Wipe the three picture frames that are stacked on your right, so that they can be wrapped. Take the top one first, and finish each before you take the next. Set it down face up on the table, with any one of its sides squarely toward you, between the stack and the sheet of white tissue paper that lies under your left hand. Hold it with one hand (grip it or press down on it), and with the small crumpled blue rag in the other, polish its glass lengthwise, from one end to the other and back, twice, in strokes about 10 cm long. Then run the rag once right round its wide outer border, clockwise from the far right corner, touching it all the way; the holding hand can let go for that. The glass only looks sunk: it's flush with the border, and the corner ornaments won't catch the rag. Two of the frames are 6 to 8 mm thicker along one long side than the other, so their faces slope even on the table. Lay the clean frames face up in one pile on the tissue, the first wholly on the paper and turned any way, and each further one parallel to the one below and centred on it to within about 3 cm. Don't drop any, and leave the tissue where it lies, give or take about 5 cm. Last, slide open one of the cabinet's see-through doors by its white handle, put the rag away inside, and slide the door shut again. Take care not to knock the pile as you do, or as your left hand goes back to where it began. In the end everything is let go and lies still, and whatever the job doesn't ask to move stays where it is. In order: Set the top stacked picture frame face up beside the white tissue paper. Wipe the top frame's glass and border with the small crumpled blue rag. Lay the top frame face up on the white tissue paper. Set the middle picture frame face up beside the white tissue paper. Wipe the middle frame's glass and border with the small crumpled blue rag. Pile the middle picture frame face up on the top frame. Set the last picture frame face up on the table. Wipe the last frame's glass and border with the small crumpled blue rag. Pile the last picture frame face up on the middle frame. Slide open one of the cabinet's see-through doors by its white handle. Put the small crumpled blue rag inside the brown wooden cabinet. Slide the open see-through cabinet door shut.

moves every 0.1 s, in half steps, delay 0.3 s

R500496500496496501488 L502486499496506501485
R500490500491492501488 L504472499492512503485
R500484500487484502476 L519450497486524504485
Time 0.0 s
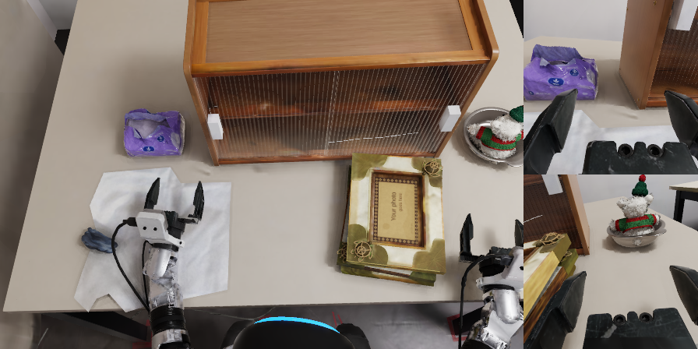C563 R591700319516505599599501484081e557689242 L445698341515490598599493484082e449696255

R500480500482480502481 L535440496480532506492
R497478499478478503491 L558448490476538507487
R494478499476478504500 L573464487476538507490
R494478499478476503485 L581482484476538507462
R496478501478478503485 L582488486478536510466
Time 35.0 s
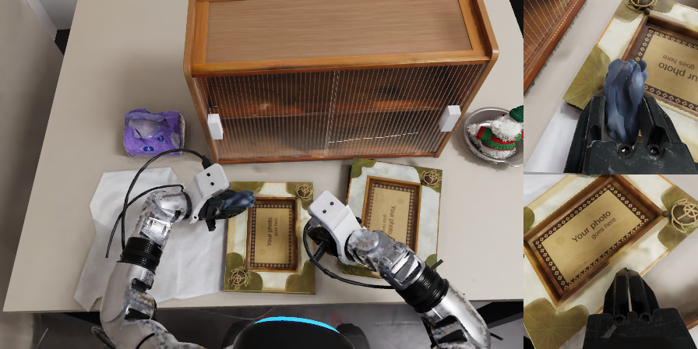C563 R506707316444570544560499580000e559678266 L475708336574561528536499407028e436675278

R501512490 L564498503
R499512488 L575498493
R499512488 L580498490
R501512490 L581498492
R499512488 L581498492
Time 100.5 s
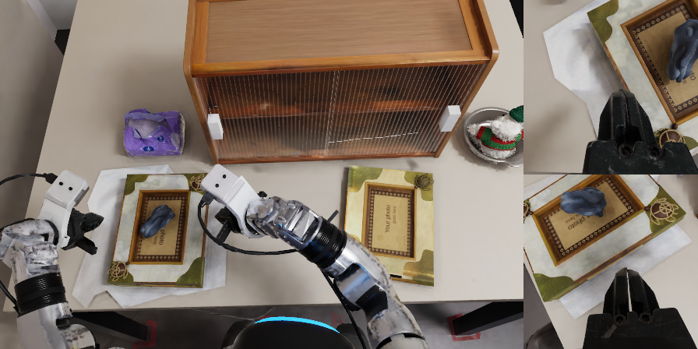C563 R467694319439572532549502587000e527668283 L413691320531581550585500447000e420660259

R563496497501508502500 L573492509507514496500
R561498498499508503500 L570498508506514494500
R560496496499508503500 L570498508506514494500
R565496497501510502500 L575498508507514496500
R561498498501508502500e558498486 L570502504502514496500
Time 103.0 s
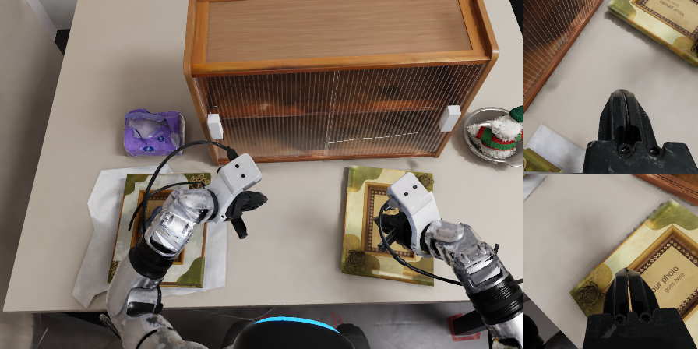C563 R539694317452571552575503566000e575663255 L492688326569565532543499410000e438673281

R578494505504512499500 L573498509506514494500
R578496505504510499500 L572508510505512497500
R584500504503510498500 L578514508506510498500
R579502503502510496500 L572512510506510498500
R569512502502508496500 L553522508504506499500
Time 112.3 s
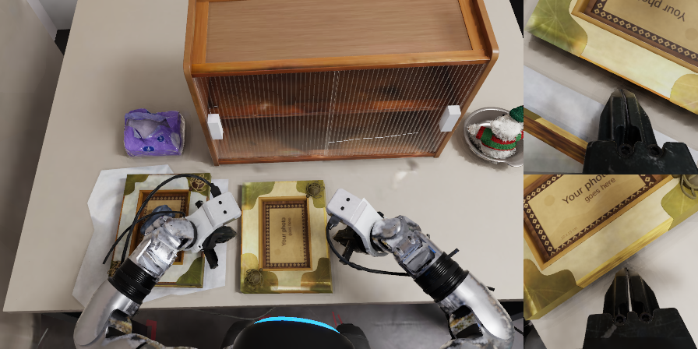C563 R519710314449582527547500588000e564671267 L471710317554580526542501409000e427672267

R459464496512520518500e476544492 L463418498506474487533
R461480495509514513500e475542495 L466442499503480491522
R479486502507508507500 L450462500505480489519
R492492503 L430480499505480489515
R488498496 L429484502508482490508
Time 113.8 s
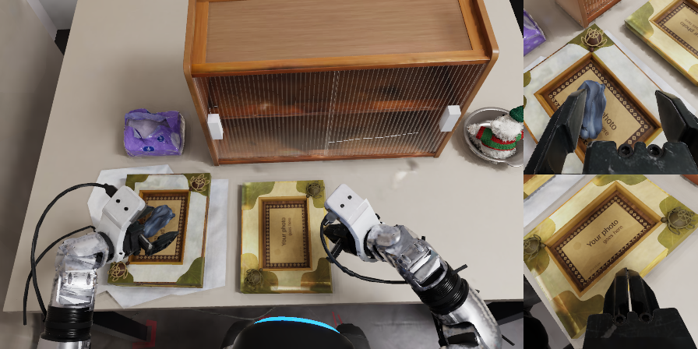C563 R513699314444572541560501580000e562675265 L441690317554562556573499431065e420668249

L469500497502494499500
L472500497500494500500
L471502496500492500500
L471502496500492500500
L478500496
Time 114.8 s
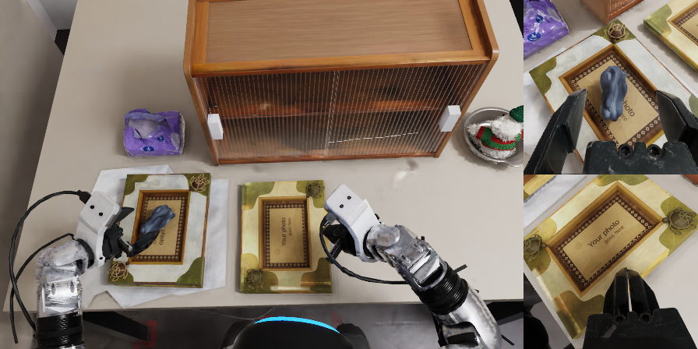C563 R512699314444572541560501580000e562675265 L433689317552559562577500436065e420669247

L492500498
L494498499
hold
hold
hold
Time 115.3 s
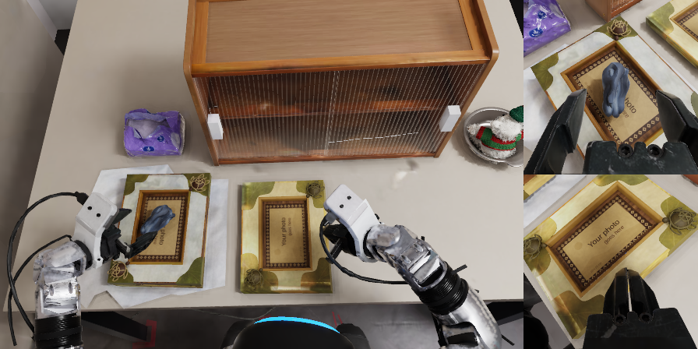C563 R512699314444572541560501580000e562675265 L432690316551560562577499437065e420668247

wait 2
L506510508500504500500
L512518518500508500500
L521538527498512501500
L524556529497512502500
L522562522496508501500
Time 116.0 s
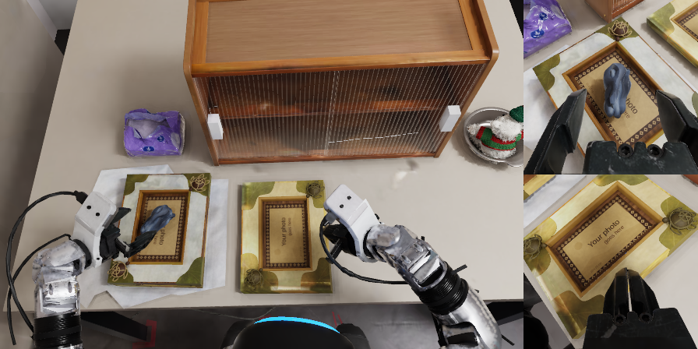C563 R512699314444572541560501580000e562675265 L433690318552559562576500435065e421669248

L517564511
L509542503
L508524504
L506514506
L505510504502500499460
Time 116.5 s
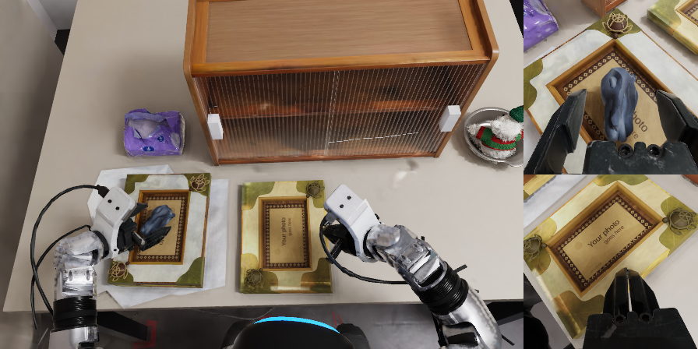C563 R512699314444572541560501580000e562675265 L437701322555560558573499432065e422673253

L506506501502500499460
L506504501502502499460
L506502501500502500464
L506502501500502500465
L506502501500500500465
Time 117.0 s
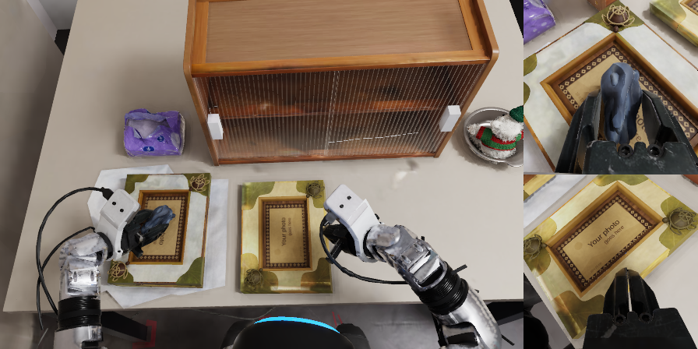C563 R512699314444572541560501580000e562675265 L437702323555560558573500432036e423674253

L506494501
L506486501
L503474501
L498458501
L498460501
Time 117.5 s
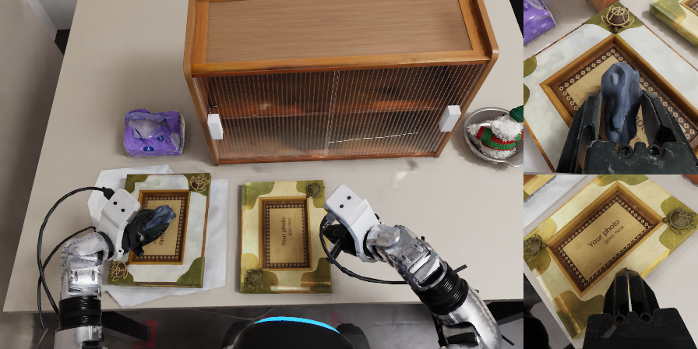C563 R512699314444572541560501580000e562675265 L437702323555561558573500431035e423673254

L500468500
L503480501
L503486501
L500492500
L498492501
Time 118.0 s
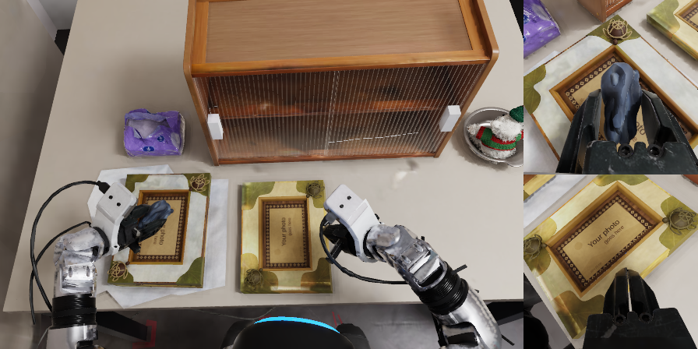C563 R512699314444572541560501580000e562675265 L437696323554561558573500432035e422671254

L498494501
L498494501
L498496501
hold
hold
hold
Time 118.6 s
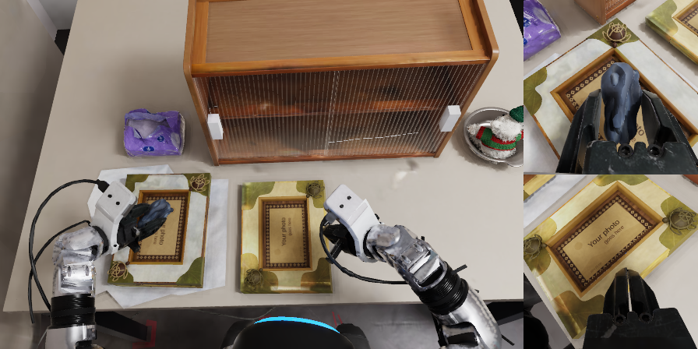C563 R512699314444572541560501580000e562675265 L437695323555560558573500432035e422671254

L516500502500504500490
L532500505500506500490
L562500507500512500490
L579504507497516499490
L563506504497512499490
L564508503496512501490
L573508504497514499490
L563506504497514499490
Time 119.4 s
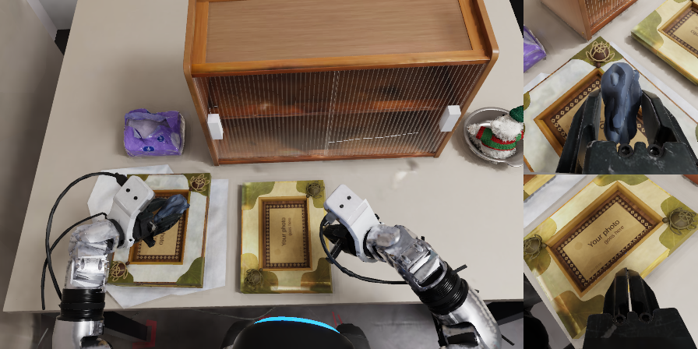C563 R512699314444572541560501580000e562675265 L448694325559560555567501426035e423672257

L564510503497512502490
L573508504497514502490
L563506504498512501490
L562510502497512502490
L571508505497514502490
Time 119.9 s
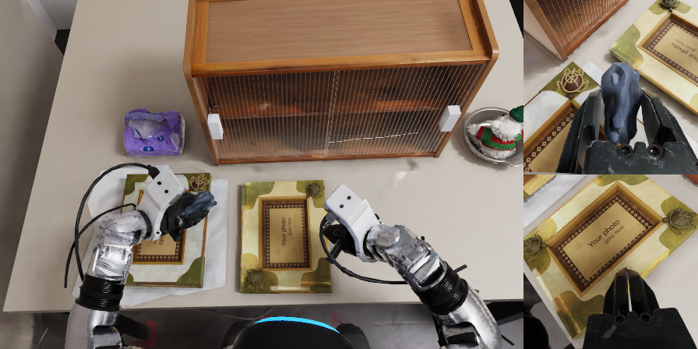C563 R512699314444572541560501580000e562675265 L462694327564560549560500420035e425673263

L561506505498512501490
R501500502 L560510503498512504490
L571508505499514503490
L561504505501514504490
R503514505 L560510503499512506490
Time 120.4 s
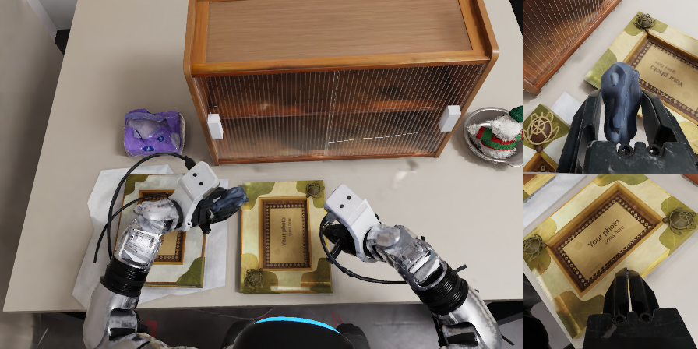C563 R512699314444572541560501580000e562675265 L474694328568560542553499415035e430675270

R506526508 L568514508499512506490
R506524508 L559510506499512503490
R506528506 L548526507499510503490
R504532502 L545534506499512503490
R504534502 L548532507502512503490
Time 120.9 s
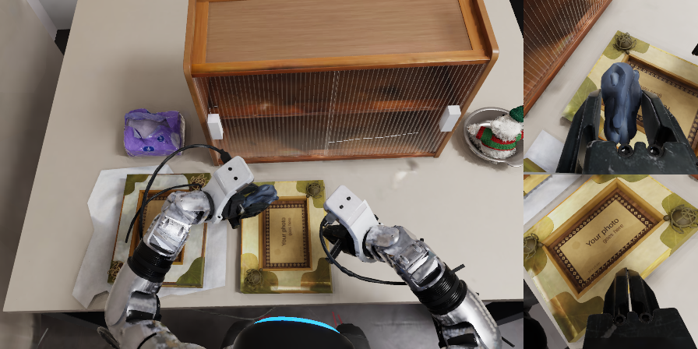C563 R513702315444572541560501580000e562676265 L489695329572560535544499410035e436676277

R502522503 L531532506503510505490
R499512503 L521530503504508502490
R498506501 L516526502504506502490
R500508500 L514522500503506501490
R502508499 L513518498
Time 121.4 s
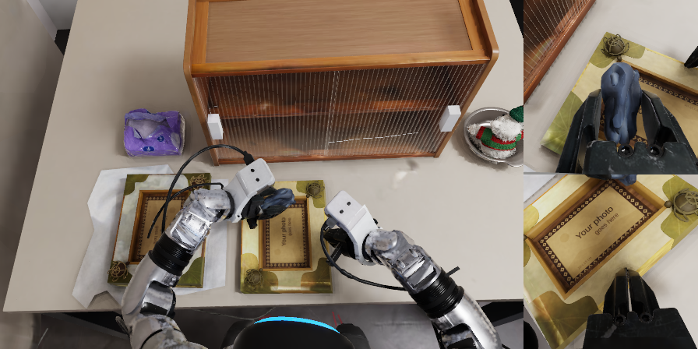C563 R513707315444571542560501580000e562677263 L495702330573561530540499408035e441678280

R503510498 L513516498
R502510496 L513512498
R502510496 L513512498
R504510495 L511514498
R504510495 L511512498
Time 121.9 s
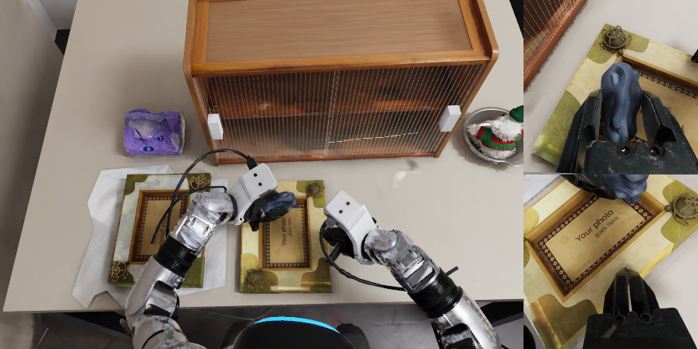C563 R513707316443571542559500580000e562677263 L496706331573561530539499408035e442680279

R504508495 L511506498
R504508495 L509504496
R504508495 L511504495
R504508495 L509504496
R502508496 L509504496
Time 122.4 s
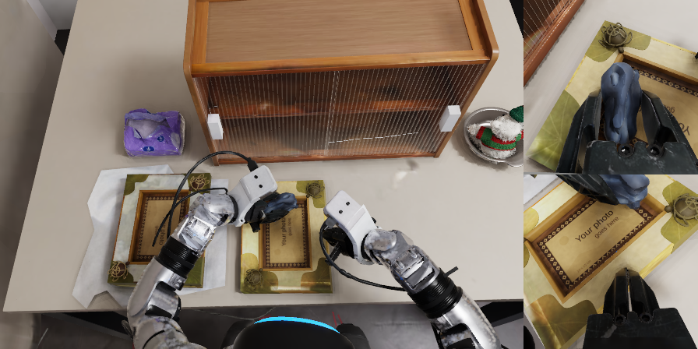C563 R513707316443570542559500580000e562678263 L496708331574561530538499408035e443681279

R502508496 L509504496
R502508496 L507504496
R502508496 L504504495
R502508496 L502504496
R502508496 L502502496
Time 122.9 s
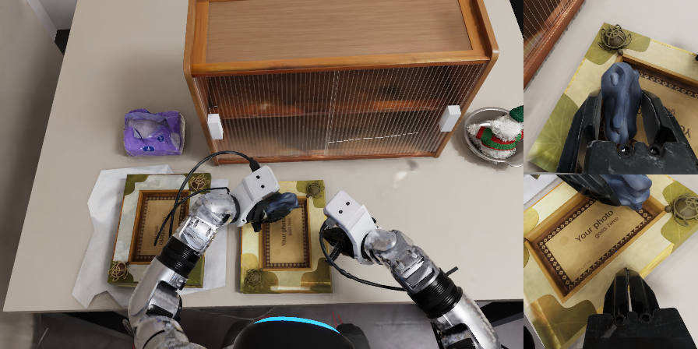C563 R513707316443570542559500580000e562678263 L497708331574561530538501407035e443681279

R502508496 L501504494
R502506496 L503504493
R502506496 L502502474
R502506496 L501504458
R502506496 L497504435
R502506496 L495504424
R502506496 L495502431
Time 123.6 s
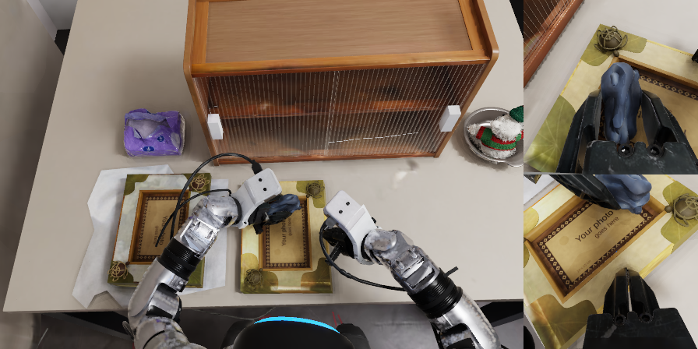C563 R513707316443570542559500580000e562678263 L498708328574560531537502407035e442682277

R502506496 L497502430
R502506496 L496504426
R502506496 L496504436
R502506496 L494504444
R502506496 L493504447
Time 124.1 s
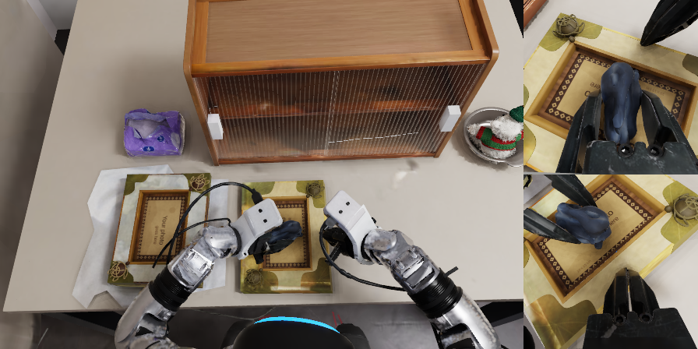C563 R513707316443570542559500580000e562678263 L498707312574560531537502407035e437685268

R502506496 L494502466
R502506496 L495502489
R502506496 L494504528
R502506496 L495504554
R502506496 L493504577
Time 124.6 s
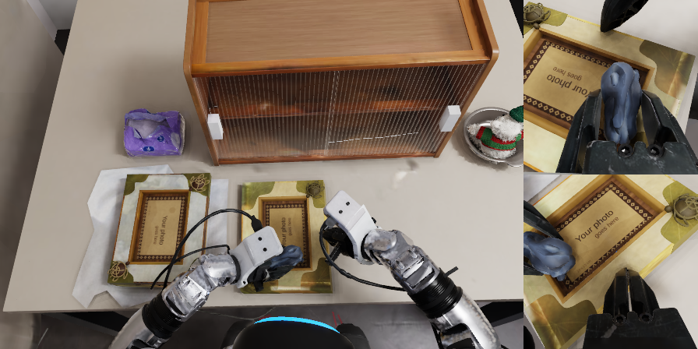C563 R513707316443570542559500580000e562678263 L498708303574560530537501407035e435686263

R502506496 L492504582
R502506496 L492506570
R502506496 L493506572
R502506496 L491504580
R502506496 L488506565
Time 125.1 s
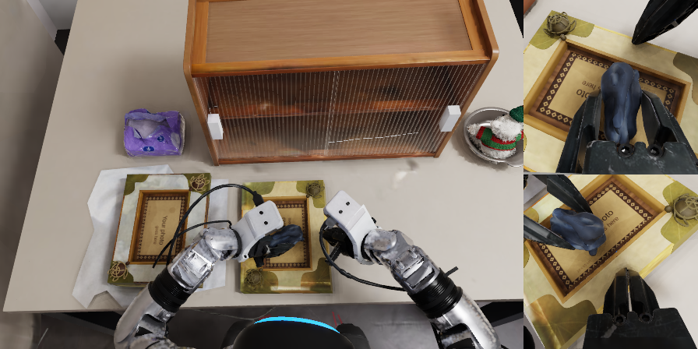C563 R513707316443570542559500580000e562678263 L498707317575561527535499406035e438684271

R502506496 L487506552
R502506496 L487506549
R502506496 L488506532501496504490
R502506496 L487506509502496503490
R502506496 L486504471502496503490
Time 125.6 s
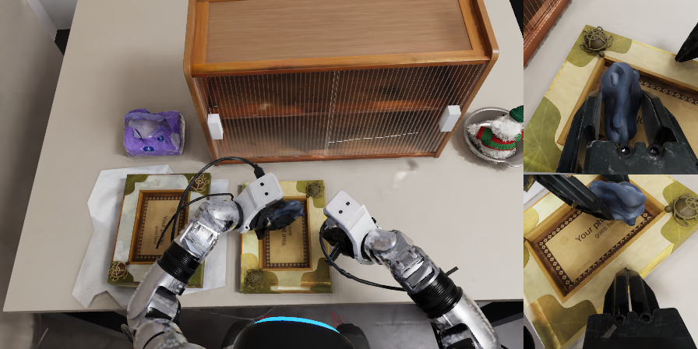C563 R513707316443570542559500580000e562678263 L499707329575560527535499406035e442682277

R502506496 L487504444
R502506496 L490504425
R502506496 L497504416
R502506496 L497504427
R502506496 L496504426
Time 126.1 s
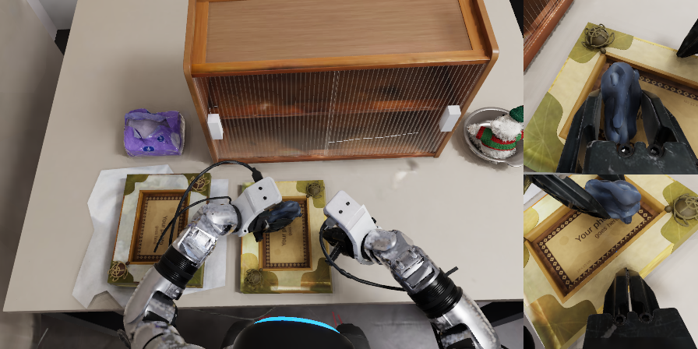C563 R513707316443570542559500580000e562678263 L497707323574560531536503407035e440683274

R502506496 L494504422
R502506496 L494504441
R502506496 L496502457
R502506496 L494504466
R502506496 L494504484
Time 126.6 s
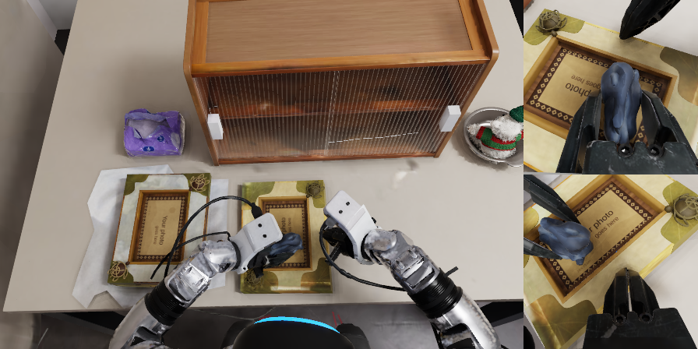C563 R513707316443570542559500580000e562678263 L498707307574560530536502407035e435685264

R502506496 L494504509
R502506496 L493504543
R502506496 L495504571
R502506496 L493506555
R502506496 L493506558
